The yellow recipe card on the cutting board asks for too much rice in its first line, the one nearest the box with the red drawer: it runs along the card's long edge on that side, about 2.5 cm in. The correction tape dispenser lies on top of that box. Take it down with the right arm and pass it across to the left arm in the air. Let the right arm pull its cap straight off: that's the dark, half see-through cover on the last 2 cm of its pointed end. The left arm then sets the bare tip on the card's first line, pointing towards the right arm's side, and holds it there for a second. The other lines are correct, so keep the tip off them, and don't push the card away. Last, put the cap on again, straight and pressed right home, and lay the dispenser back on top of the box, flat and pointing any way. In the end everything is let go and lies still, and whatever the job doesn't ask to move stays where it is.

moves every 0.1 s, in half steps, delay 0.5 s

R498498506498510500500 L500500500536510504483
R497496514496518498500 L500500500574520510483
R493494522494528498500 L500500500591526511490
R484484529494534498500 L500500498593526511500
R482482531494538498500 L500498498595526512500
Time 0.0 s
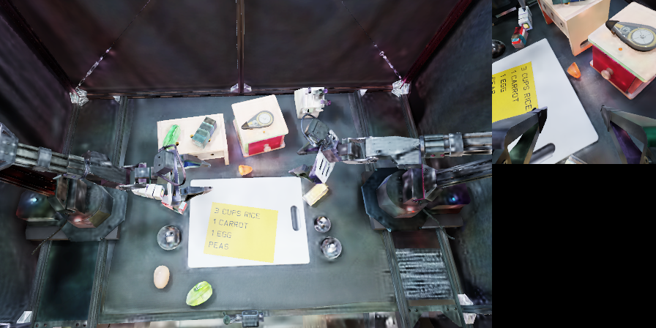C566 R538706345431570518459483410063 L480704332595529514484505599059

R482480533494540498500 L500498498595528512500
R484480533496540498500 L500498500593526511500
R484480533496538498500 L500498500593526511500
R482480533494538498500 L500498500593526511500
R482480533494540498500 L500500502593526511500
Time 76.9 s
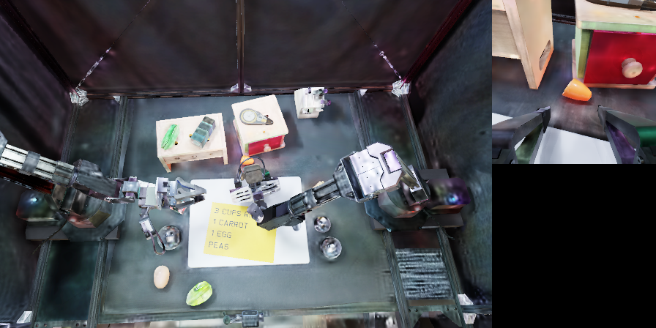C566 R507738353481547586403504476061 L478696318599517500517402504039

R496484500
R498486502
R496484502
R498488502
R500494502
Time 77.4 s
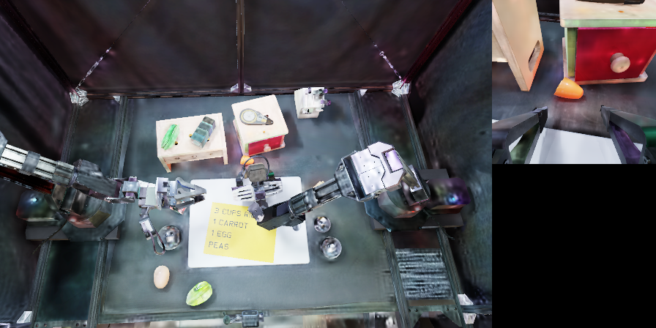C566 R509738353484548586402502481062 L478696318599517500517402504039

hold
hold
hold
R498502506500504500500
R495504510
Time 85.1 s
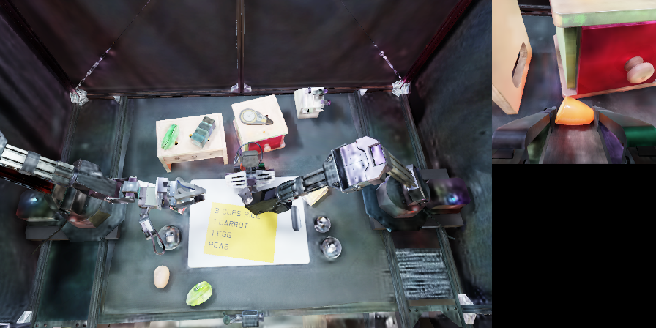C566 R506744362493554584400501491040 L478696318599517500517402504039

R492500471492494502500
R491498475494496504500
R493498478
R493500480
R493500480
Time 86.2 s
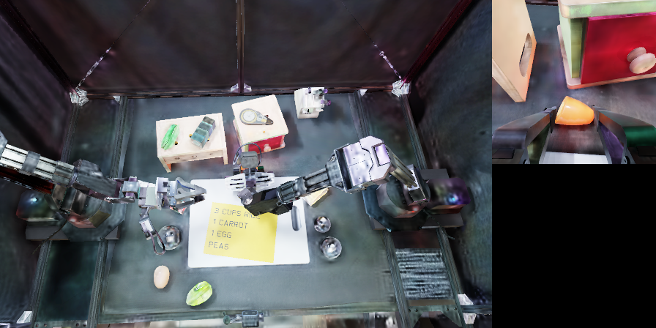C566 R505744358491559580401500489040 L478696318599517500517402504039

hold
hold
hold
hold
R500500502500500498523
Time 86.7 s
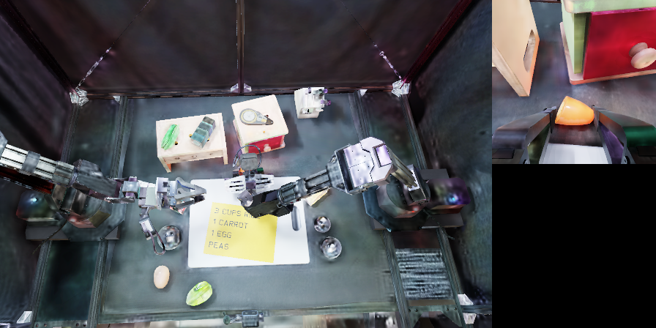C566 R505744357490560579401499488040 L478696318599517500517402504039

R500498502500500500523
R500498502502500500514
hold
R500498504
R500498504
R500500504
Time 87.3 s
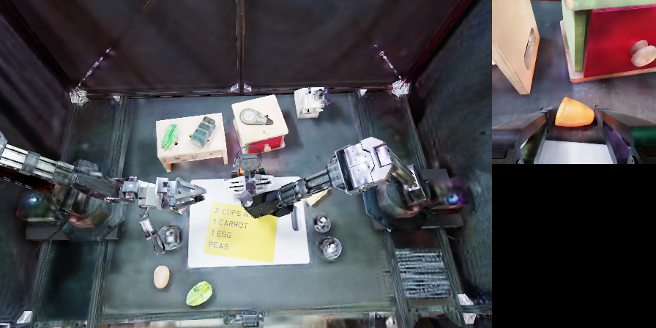C566 R505744356490561579401499488060 L478696318599517500517402504039

R505482488
R506464474
R521438457
R537420448
R563418458
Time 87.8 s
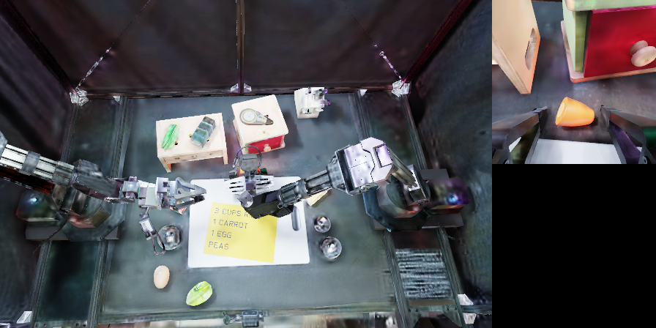C566 R505744356490560579401500488061 L478696318599517500517402504039

R580422469
R587428477
R591432479
R591434479
R591436477
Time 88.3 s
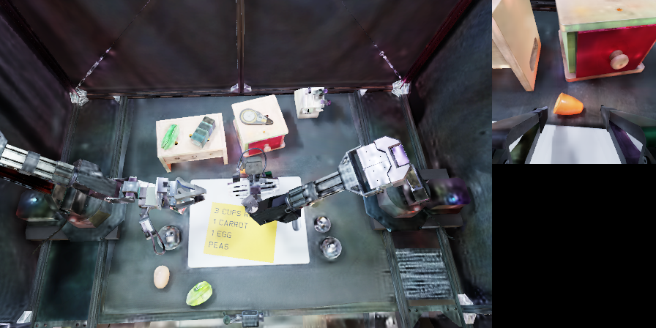C566 R510732349490560580401499488061 L478696318599517500517402504039

R561462486
R530486494
R512504501
R508508502
R508508500
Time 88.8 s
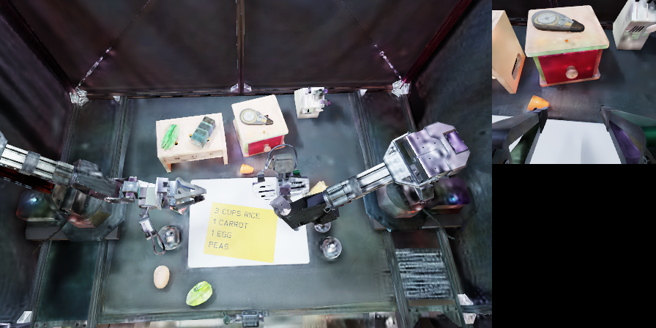C566 R530714343489560579401498488061 L478696318599517500517402504039

R506506500
R504506500
R502504500
hold
hold
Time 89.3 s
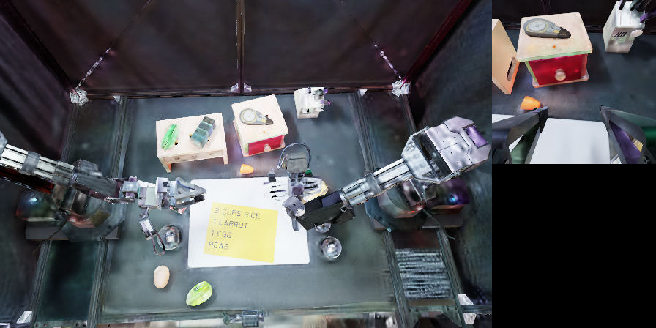C566 R532713343490560579401499488061 L478696318599517500517402504039

hold
hold
hold
hold
hold
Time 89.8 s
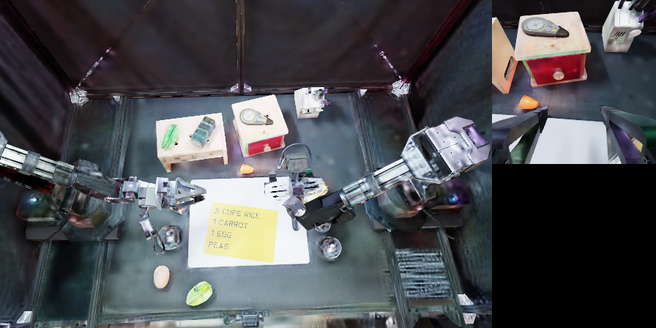C566 R533713343490560579401499488061 L478696318599517500517402504039

hold
hold
hold
hold
hold
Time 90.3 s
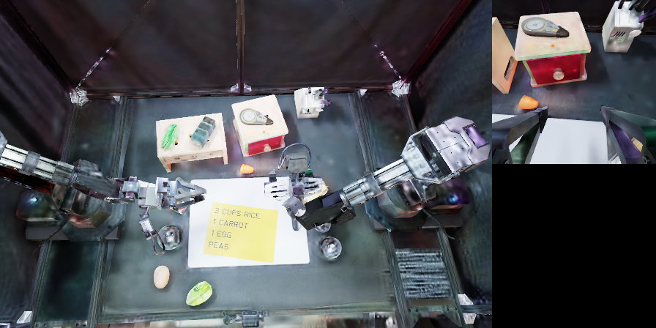C566 R533713343490560579401499488061 L478696318599517500517402504039

hold
hold
hold
hold
hold
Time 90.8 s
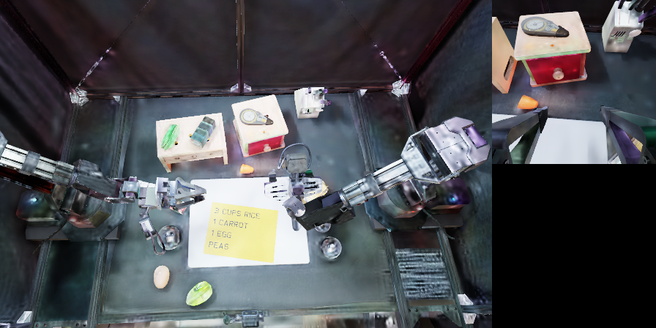C566 R533714343490560579401499488061 L478696318599517500517402504039

done
